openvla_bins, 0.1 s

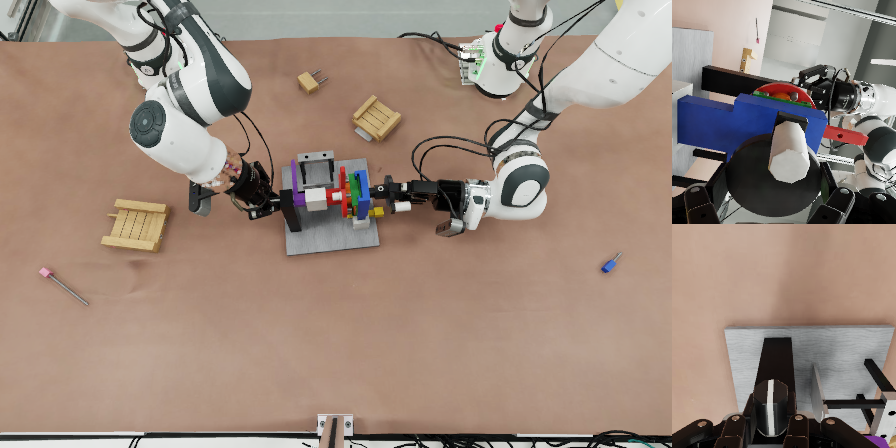R -145 -50 831, 36 28 89, -11 -93 34, 27. L 121 -78 839, -100 -8 1, 0 -13 -99, 76. Camera 932, -2 -34 -94

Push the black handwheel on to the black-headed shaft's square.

128 128 128 128 128 128 0 127 128 128 130 128 128 102
